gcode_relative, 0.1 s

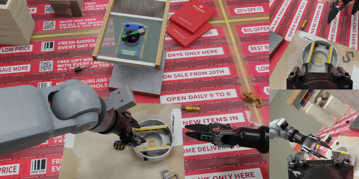R 404 -143 143, 27 96 -7, 57 -22 -79, 77. L 432 -28 79, 11 -47 -88, -97 -23 0, 45. Camera 126 24 840, 51 -6 -86, -11 -99 0

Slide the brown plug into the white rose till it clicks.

T1 G91 G1 X0.0 Y0.0 Z0.0 A0.0 B0.0 C0.0 S75.9
T2 G91 G1 X-0.7 Y6.6 Z1.6 A0.8 B-0.4 C5.3 S42.2
